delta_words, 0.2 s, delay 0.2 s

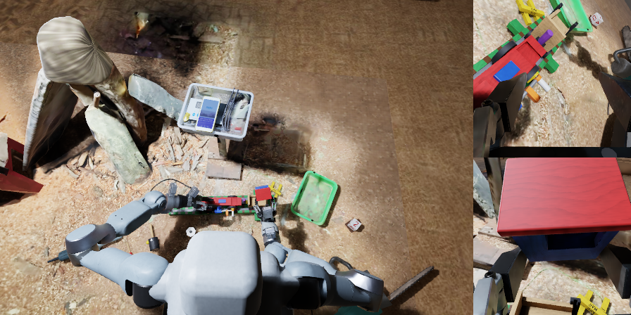R 129 1286 357, -10 27 96, 98 -11 14, 64. L -115 1356 335, 89 45 8, 40 -66 -64, 66. Camera 1568, 0 92 40, 100 0 0

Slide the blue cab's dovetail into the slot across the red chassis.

R left 33 down 41 near 13 tipnear 14 cw 7 tipleft 5 close 41 L left 11 down 28 away 13 tipaway 13 cw 9 tipleft 1 close 1
